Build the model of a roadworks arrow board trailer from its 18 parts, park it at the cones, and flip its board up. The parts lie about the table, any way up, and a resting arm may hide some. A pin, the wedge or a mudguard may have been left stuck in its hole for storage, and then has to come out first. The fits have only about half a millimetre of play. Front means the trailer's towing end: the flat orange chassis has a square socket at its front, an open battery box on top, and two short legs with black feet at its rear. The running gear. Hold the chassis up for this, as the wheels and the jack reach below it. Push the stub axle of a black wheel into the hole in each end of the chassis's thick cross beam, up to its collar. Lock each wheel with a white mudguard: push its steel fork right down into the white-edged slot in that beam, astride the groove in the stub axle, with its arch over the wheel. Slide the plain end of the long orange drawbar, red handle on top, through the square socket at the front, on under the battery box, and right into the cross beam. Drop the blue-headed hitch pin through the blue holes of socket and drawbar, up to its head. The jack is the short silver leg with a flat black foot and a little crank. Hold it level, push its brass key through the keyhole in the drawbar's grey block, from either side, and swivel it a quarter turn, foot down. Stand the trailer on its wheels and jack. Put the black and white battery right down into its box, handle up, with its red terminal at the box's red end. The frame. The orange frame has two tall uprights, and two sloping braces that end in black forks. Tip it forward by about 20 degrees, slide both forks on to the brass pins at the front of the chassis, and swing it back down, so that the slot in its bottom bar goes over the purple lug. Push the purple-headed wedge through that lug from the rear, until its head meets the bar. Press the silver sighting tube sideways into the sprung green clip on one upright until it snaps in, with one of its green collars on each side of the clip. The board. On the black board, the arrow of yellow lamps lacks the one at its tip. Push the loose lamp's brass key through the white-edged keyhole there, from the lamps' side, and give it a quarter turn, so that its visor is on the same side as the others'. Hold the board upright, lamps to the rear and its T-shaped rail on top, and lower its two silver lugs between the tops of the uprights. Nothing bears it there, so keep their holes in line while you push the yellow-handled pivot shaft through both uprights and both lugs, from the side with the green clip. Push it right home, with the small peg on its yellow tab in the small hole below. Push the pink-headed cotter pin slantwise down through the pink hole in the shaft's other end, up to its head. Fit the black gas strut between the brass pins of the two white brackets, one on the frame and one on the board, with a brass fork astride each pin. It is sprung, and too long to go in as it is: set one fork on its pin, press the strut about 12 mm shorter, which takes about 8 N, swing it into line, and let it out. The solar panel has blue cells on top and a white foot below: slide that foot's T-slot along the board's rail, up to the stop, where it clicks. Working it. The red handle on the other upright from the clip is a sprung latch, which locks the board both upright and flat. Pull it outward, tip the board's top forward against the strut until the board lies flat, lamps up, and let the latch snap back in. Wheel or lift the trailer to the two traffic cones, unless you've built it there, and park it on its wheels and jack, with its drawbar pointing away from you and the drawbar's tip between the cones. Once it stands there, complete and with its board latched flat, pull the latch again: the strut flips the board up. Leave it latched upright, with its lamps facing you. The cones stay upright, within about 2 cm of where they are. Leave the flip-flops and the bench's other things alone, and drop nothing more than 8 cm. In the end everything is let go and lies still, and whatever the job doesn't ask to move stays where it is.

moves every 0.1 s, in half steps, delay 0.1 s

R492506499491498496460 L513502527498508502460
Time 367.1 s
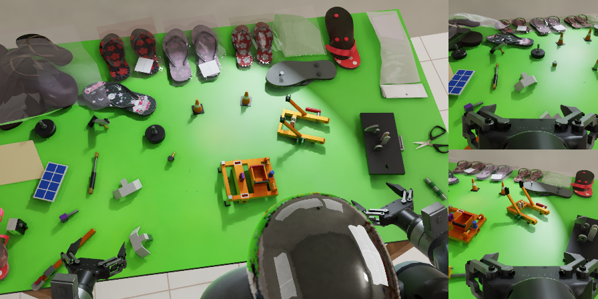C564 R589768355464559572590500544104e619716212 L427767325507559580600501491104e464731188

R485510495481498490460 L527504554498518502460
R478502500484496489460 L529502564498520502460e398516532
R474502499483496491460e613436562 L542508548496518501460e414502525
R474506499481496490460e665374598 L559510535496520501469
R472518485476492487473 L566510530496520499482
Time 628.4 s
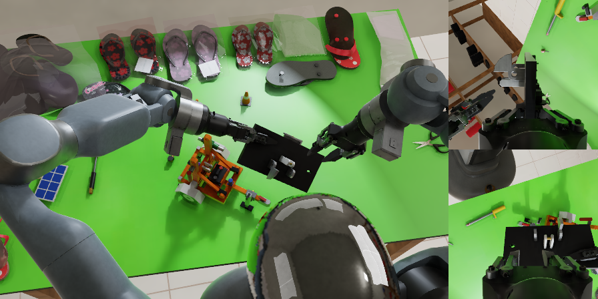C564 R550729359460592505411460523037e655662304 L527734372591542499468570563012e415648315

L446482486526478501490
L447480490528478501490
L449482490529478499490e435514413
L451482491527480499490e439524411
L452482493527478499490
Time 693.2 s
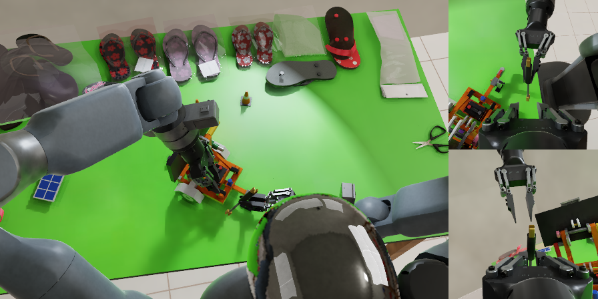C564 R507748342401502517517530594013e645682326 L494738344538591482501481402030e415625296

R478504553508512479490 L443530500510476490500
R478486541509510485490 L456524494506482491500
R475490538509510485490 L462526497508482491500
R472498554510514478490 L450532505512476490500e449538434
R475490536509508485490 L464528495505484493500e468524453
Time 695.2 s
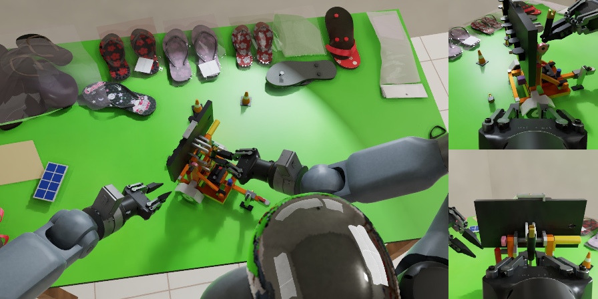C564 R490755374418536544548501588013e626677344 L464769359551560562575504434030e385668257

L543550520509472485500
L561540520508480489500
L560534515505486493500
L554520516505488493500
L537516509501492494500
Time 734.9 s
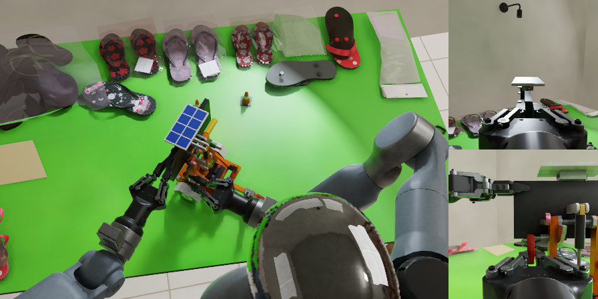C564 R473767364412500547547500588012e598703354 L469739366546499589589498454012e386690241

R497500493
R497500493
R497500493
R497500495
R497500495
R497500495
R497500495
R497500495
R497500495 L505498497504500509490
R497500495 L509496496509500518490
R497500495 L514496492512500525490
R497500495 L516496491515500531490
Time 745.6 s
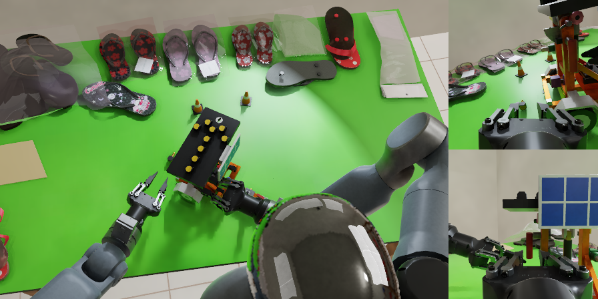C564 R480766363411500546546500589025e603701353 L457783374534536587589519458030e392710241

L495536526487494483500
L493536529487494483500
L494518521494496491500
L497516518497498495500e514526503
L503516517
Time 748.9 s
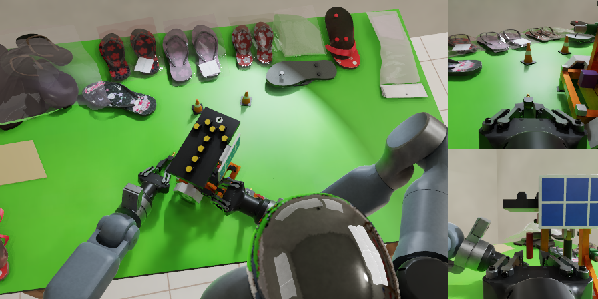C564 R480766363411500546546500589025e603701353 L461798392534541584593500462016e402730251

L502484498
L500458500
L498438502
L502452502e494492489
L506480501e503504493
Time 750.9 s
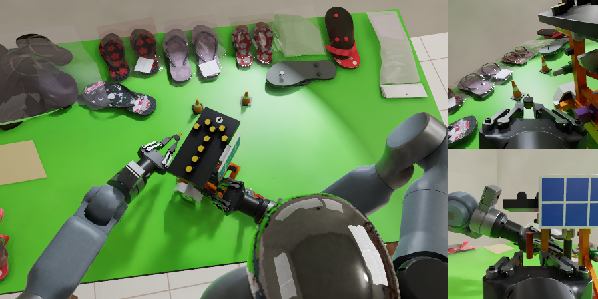C564 R480766363411500546546500589025e603701353 L467775400549540578571533438016e397723259

L512462523512524523490
L509458526514522525490e500494531
L512460521512524525490e500496531
L514456523512524523490
L509456526514524525490
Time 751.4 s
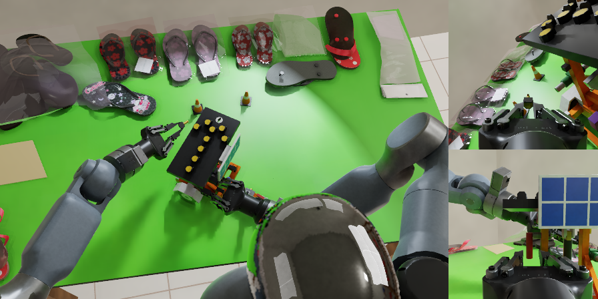C564 R480766363411500546546500589025e603701353 L471765404557544570546554429016e396720268

L514460521514524525490
L515462519512524525490
L517462517512524525490
L517460517514524523490
L518464513512524525490
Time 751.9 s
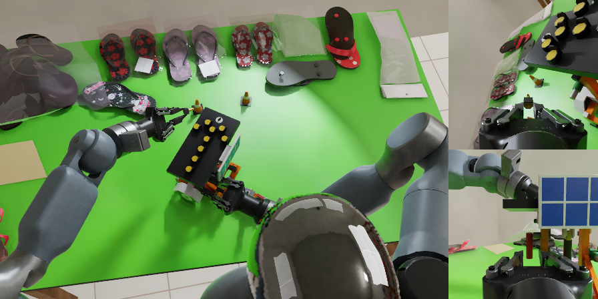C564 R480766363411500546546500589025e603701353 L475755408562550561515569429016e396716277

L516466511512522525490
L518462512512524525490
L517468507512524525490
L515466509512524525490
L515472505510524524490
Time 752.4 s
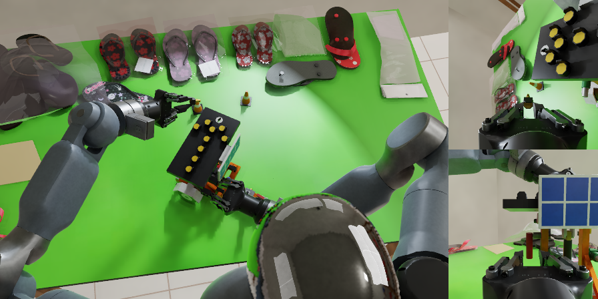C564 R480766363411500546546500589025e603701353 L480747410562558553482575437016e397712287

L515468505512524525490e513490537
L514472501512524525490e512490535
L516470501512524525490
L514474501512524525490
L515476497510526524490
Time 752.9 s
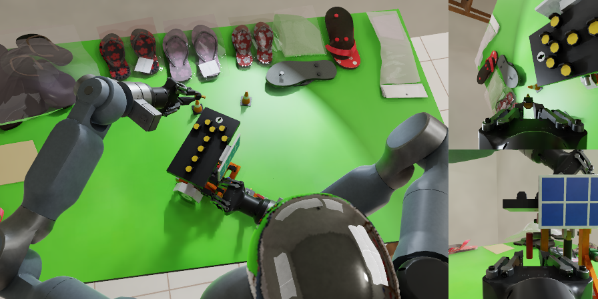C564 R480766363411500546546500589025e603701353 L484740409558567546452574452016e400707296

L511480494509526526490
L513478496510524524490
L516482493510526524490
L514484490510526524490
L512484490510526524490
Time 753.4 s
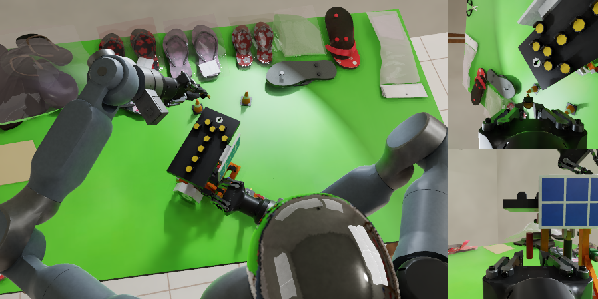C564 R480766363411500546546500589025e603701353 L487736407552576538427563473016e403702304

L514486488509526526490
L517486487507526526490
L515486484508528524490
L513488486508528524490e504450521
L513492486508526524490e502442521
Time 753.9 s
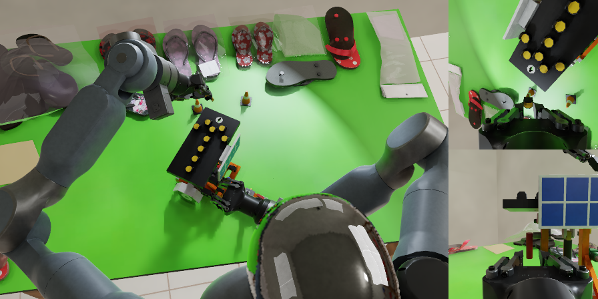C564 R480766363411500546546500589025e603701353 L490733403542585532411545497016e405690310

L513490484508526524490
L513494482507528526490
L507494483507528528490e514282501
L497492485507526528490e544280494
L494494487507526528490
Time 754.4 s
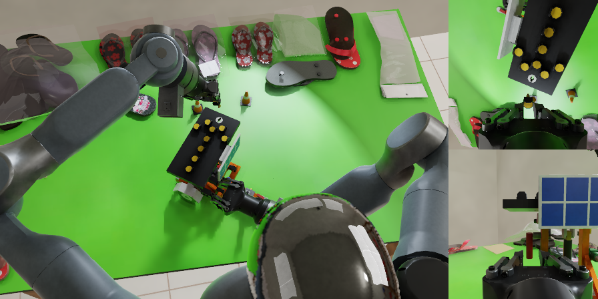C564 R480766363411500546546500589025e603701353 L496732398532590528406526523016e410657313

L494496487507526528490
L499498482505528527490e587370492
L499498482505528527490e592386489
L496508491503514517490
L494518497501504506490
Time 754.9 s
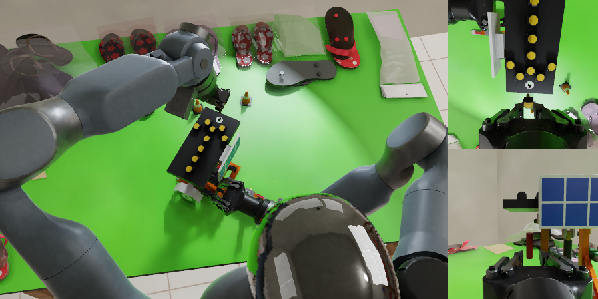C564 R480766363411500546546500589025e603701353 L497732395519594527411505545016e427626312

L494522499
L498518498e531474498
L498514500e540466495
L494508501
L496510501
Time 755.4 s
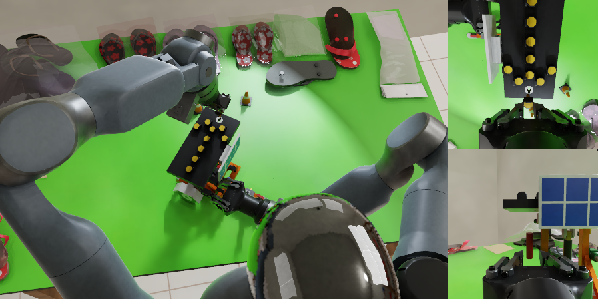C564 R480766363411500546546500589025e603701353 L496736395518595527411504545016e433622312

L498512498
L498512498e524484500
L496508499e525482498
L494500501
L496500501
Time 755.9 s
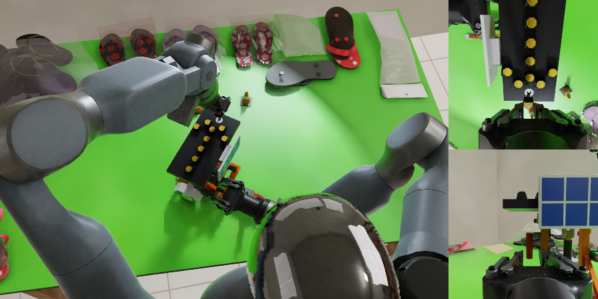C564 R480766363411500546546500589025e603701353 L496738394518595527411504545016e436620312

hold
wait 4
L500504500
L500508500498500502490
L500512498
L500510500
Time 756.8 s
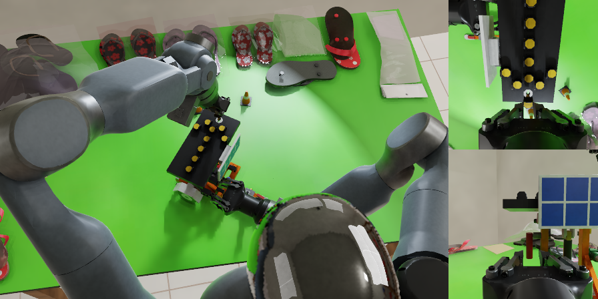C564 R480766363411500546546500589025e603701353 L496739394518595526411504545016e437620312

L498504502e516492501
Le516490499
L497498504
hold
hold
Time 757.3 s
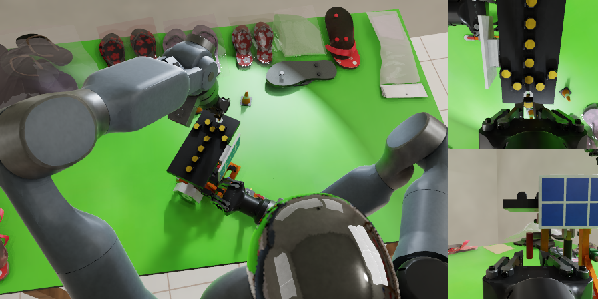C564 R480766363411500546546500589025e603701353 L496740394517595526411504545016e439619313

hold
L500506500
L500510500
L500510498
L498510498
L498512498
L498512498498500502490e513498505
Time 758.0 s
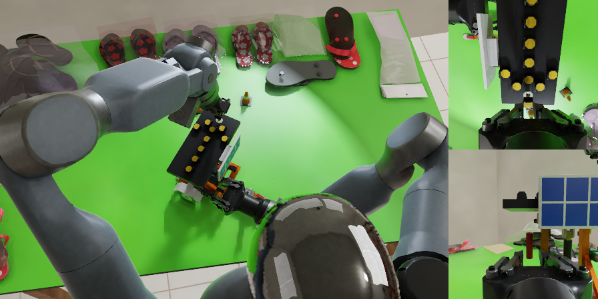C564 R480766363411500546546500589025e603701353 L496741395518595526411504545016e439620313

L498508498e514496503
hold
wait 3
L500504500
L500510500
L500512500
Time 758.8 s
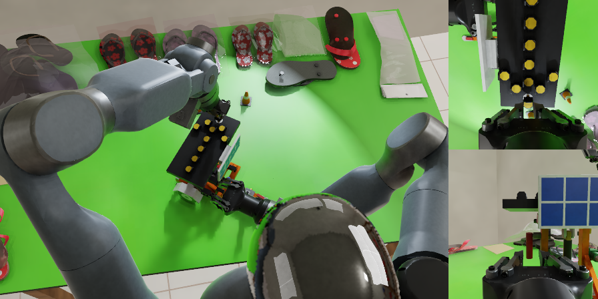C564 R480766363411500546546500589025e603701353 L496743394517595525411504545016e441620314

L500514500
L500514500
L500512498
L500506500
L500504498
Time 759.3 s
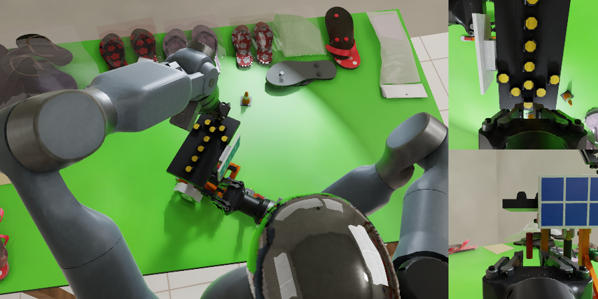C564 R480766363411500546546500589025e603701353 L496745394517595525411504545016e441620315

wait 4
L500500500498500502490
hold
L500498500498484502490
L500498500498470502490
L500498500500468502490
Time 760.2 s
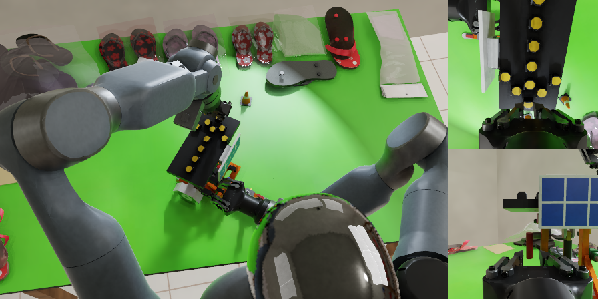C564 R480766363411500546546500589025e603701353 L496745395513596525406504534016e443620316

L498500500500466500490e495506503
L498498500500466502490e484516507
L502500498498466500490
L502500498498468500490
L500498500500468500490e492518513
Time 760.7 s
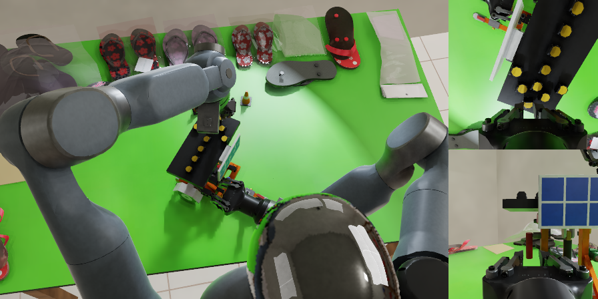C564 R480766363411500546546500589025e603701353 L496745394504596527400504502016e445621317

L500498500500466502490e481528517
L504500499498466500490
L502500500498466500490
L500500500498466500490e493526517
L502500500500466500490e484534521
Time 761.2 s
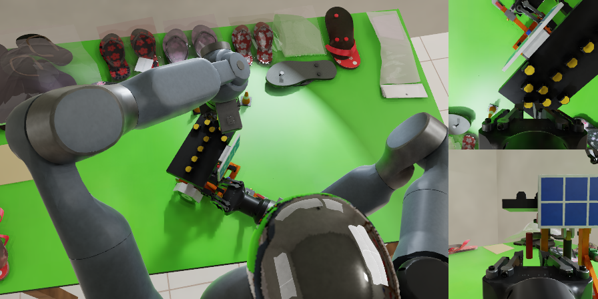C564 R480766363411500546546500589025e603701353 L495745394494596526404502471016e445624321

L504500501498466500490
L502500500498466500490
L502500500500466500490e496530520
L502500500498466500490e490538521
L502500500498466498490
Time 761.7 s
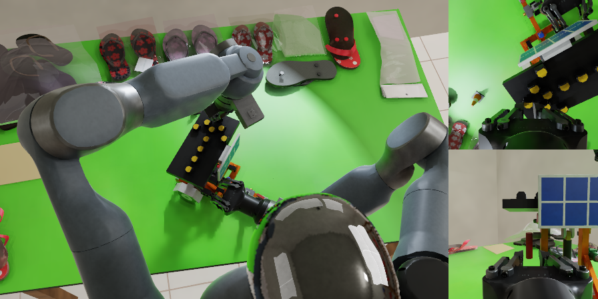C564 R480766363411500546546500589025e603701353 L495745394486596522419502442016e445631325

L502500500498464500490
L502500500498466502490e509526518
L502500500498466500490e503530519
L502500500498464498490
L502498500500464500490
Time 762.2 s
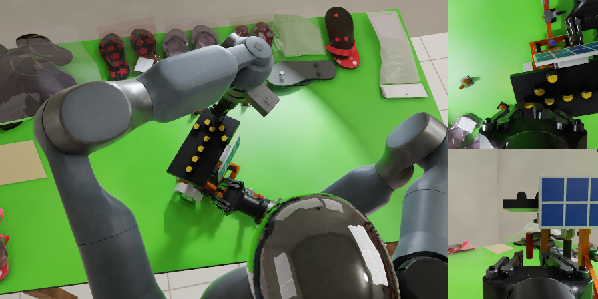C564 R480766363411500546546500589025e603701353 L495745394480597515442501418016e447636329

L502500500500466500490
L502500500498480500490
hold
hold
hold
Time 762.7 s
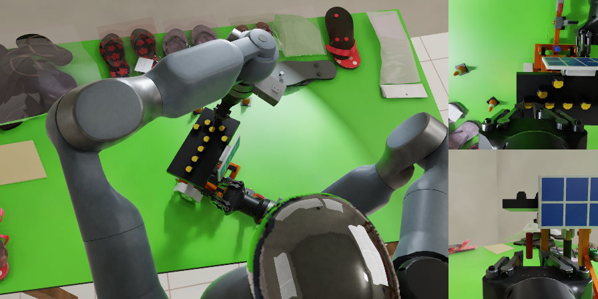C564 R480766363411500546546500589025e603701353 L495745394477597511455500411016e450637331

hold
L502498500500500500519
L502498500500500500519
L500500500500500500516
L500498502500500500505
hold
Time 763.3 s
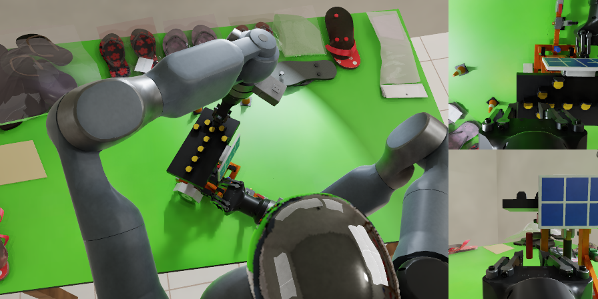C564 R480766363411500546546500589025e604701353 L496745394477597511455500410034e450637331

hold
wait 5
R524500492496502497500 L502492500
R548500484494504497500 L502484498
R553502498483508493500 L506468499
R546504513472514487500 L509458498
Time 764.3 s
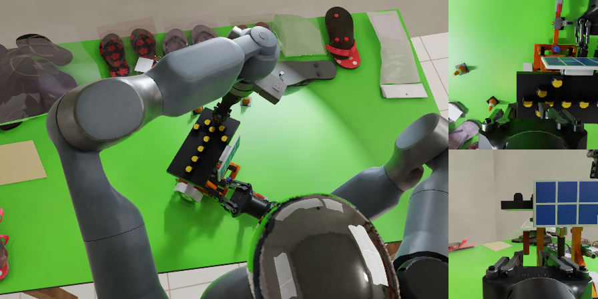C564 R488768362413506549550504587025e609698351 L496742393477597511456499410035e448636329

R534492514476514489500 L490452512502500488500
R526492505479510494500e542478483 L471450527504502478500
R521498506481510494500e542490479 L457452533504498476500
R521498508482512497500 L460464531502500478500
R516496503482512497500 L450474538502500478500
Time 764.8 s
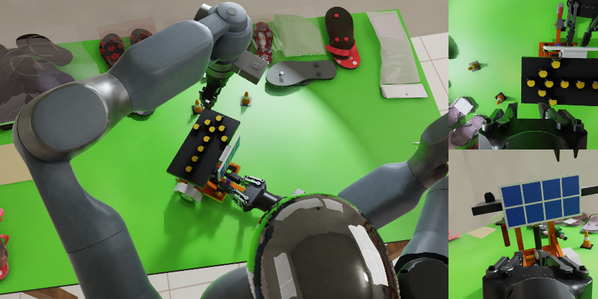C564 R495768365421523556560517578025e618691349 L489731399492599512455508411035e437635324

R517496507481512494500 L443480542502498478500
R515494505481512494500 L445486543502498480500e459514482
R515494505483514495500e521494488 L445488545502498480500e464514485
R513498505482514497500e521498488 L439492546504498480500
R514502503482514497500 L437498545504498478500
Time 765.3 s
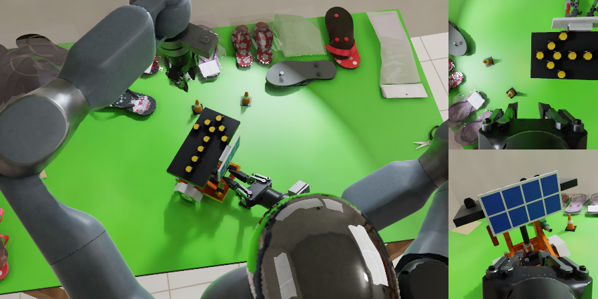C564 R500769367430538561571526565025e621687347 L475727409511598514457517412035e426640320

R512502500483514495500 L439502544502498478500
R511498504483514495500 L441502544502498478500
R512498502483514495500 L443518542502498476500
R513498505481516492500 L448534539501496472500
R510496502485514493500 L456536530500496476500
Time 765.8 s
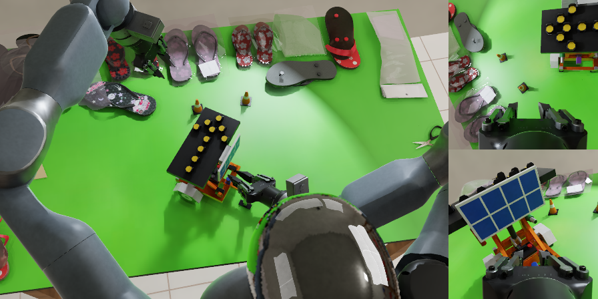C564 R505771368442554562581531549025e622686347 L462731419532593515461528412035e419649320

R506494501483516493500 L474518518502496490500
R509502496478520490500 L494500509
R505492493477520492500 L504496503
R506494489478520490500
R505492487478520490500e465482522 Le508486501
